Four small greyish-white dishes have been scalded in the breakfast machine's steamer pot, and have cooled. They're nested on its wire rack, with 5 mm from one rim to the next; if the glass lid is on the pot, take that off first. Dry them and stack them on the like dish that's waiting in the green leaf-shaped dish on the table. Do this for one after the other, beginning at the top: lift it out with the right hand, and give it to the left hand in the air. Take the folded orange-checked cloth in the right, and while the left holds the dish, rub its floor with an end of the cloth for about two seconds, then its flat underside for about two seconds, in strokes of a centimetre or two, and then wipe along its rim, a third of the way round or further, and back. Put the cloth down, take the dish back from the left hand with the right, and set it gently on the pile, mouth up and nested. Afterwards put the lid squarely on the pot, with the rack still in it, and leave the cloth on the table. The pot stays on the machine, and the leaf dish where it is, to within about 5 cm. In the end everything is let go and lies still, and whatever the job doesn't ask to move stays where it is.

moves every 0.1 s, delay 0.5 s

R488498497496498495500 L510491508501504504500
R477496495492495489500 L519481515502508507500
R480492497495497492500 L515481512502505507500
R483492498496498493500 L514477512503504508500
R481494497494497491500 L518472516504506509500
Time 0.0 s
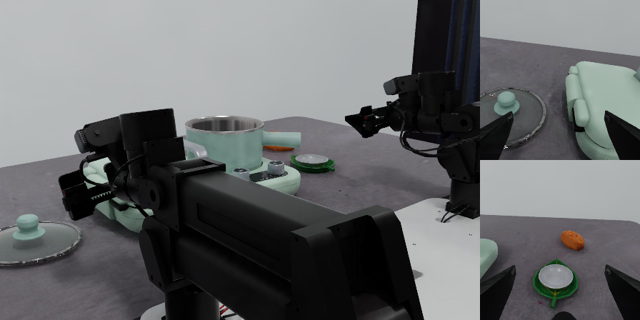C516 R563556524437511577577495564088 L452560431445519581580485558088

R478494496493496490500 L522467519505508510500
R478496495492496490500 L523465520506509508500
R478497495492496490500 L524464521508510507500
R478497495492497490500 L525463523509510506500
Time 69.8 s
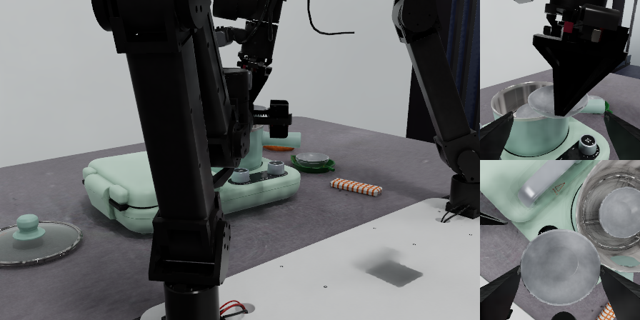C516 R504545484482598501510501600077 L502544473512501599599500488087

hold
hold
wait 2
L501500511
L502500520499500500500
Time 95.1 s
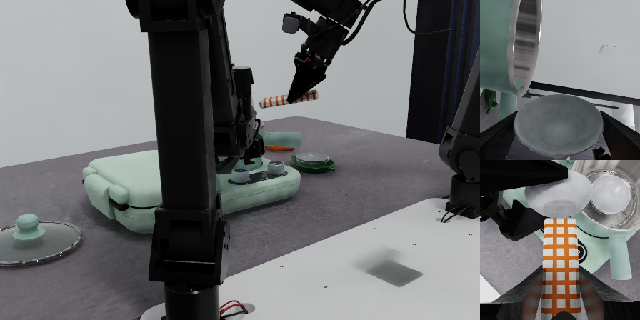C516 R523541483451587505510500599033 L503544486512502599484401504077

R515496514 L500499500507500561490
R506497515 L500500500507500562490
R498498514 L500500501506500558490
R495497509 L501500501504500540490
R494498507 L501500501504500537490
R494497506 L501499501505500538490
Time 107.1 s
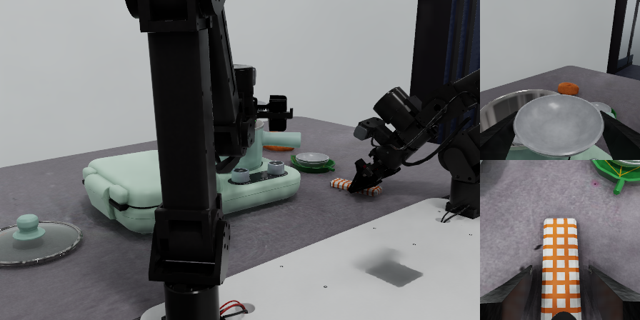C516 R561592508448576538559500581056 L504544486511501599599501488077

R497463498500499499500
R490451494499496497530
R487451489497494493530
R479454485495492490516
R475458483495490489500
R472459482495489488500
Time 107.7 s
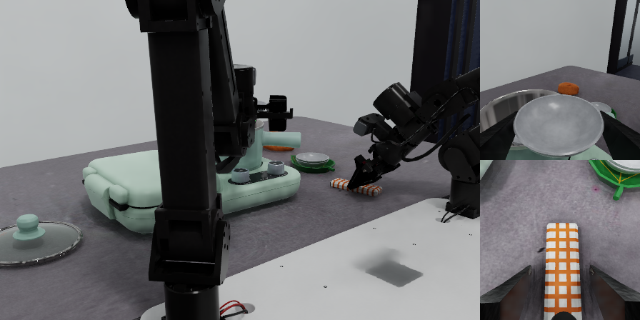C516 R560587508447576538558500581057 L504544486511501599599501489077

R471458482495489488500
R471459482495489488500
R473460481495489488500
R471461480495488488500
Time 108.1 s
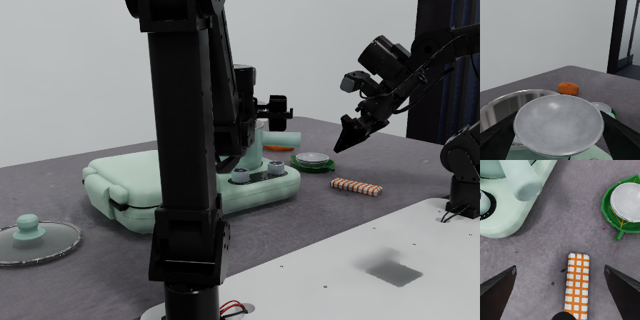C516 R551566504448580530549499587087 L504544486511501599599501489077

R470462479496487487500
R472475482497490488500
R475488484498492489500
R476493486499494491500
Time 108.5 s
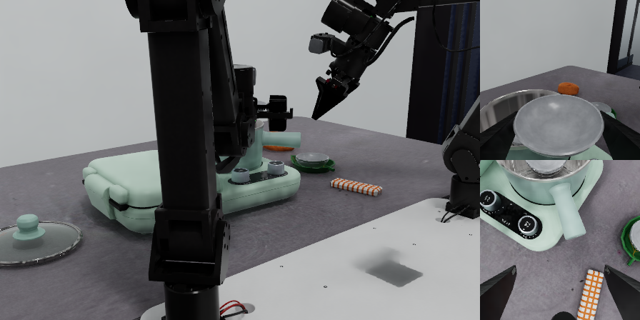C516 R537548497455588518534498594087 L504544486511501599599501489077

R475498488500495492500
R478501490500496493500
R482503493500497494500
R491503496501498495500
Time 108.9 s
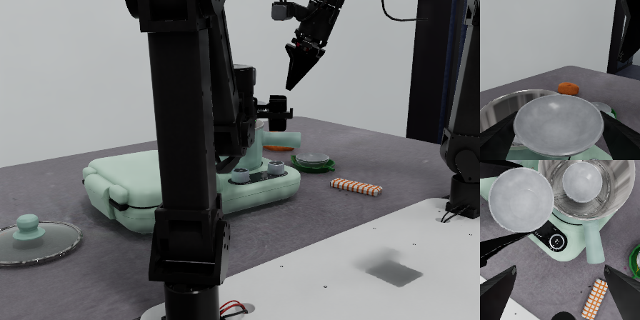C516 R523535491465593508520499598087 L504544486511501599599501489077

R493503497501499496500
R492504498501499496500
R492505498501499496500
R495505499501499496500
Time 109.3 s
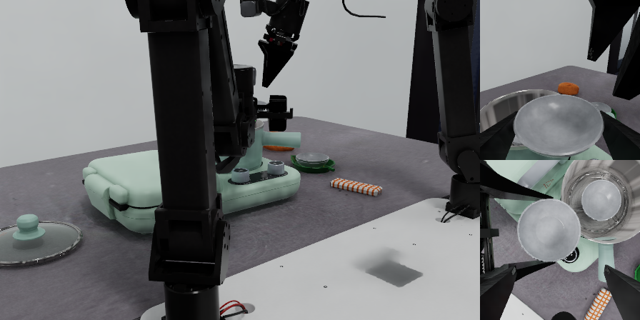C516 R512533486472596505513499599087 L504544486511501599599501489077

R496504499501499497500
R497505500
R497507500
R497508501
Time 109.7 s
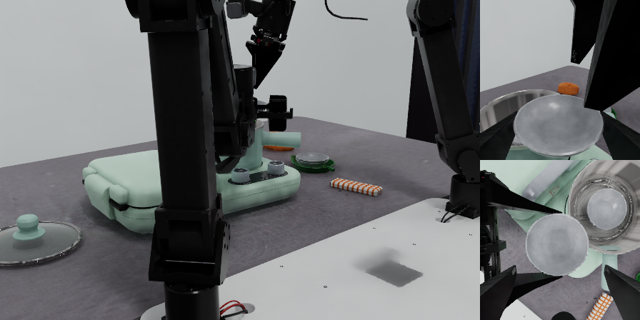C516 R508534485475597505511498599087 L504544486511501599599501489077

R497506501
R499504501
R500503501
R501503501
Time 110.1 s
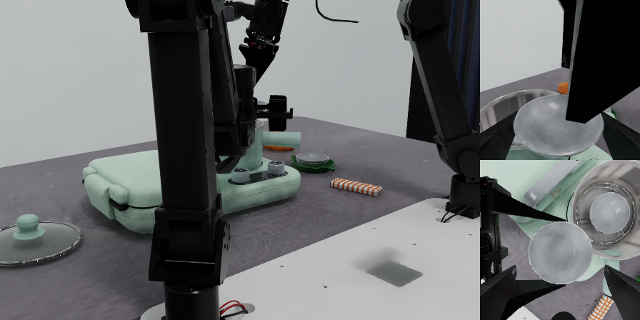C516 R506535484476597505510498599087 L504544486511501599599501489077

R501503501
R501503501
R501502501
hold
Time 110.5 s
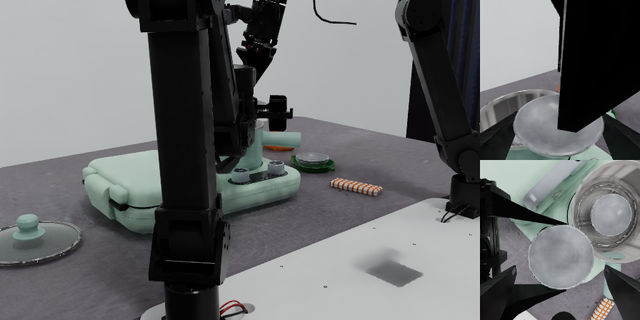C516 R505536484476597505510497599087 L504544486511501599599501489077

hold
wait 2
R499505500
R499509500
R498508500
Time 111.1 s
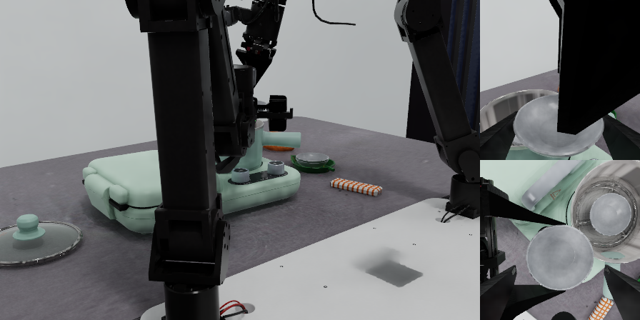C516 R505537484477597505510497599087 L504544486511501599599501489077

R497504500
R497504501
R498505501499500501500
R498504501
R498504500
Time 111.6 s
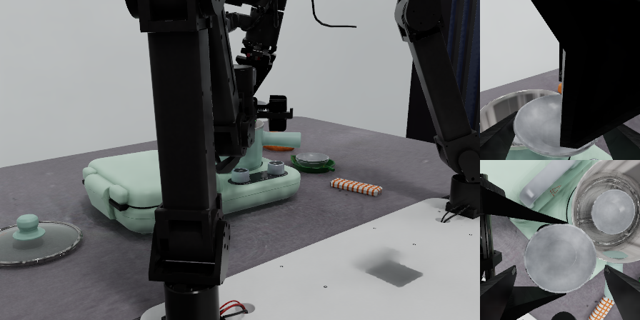C516 R505540484479598505510497599087 L504544486511501599599501489077

R498503500
R498502500
hold
hold
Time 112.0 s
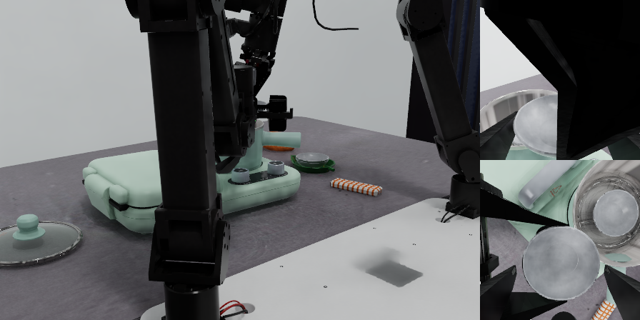C516 R504542484479598505510497599087 L504544486511501599599501489077

hold
hold
hold
hold
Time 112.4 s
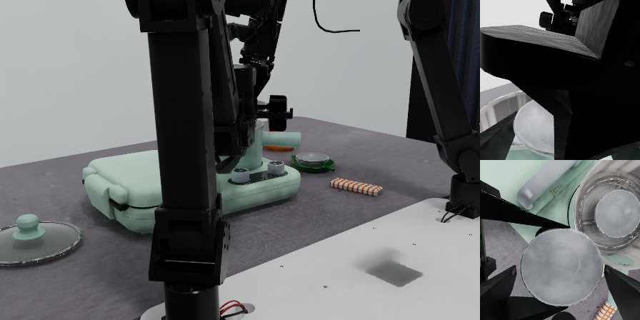C516 R504544484479598505510497599087 L504544486511501599599501489077

hold
hold
hold
R500500500500500500478
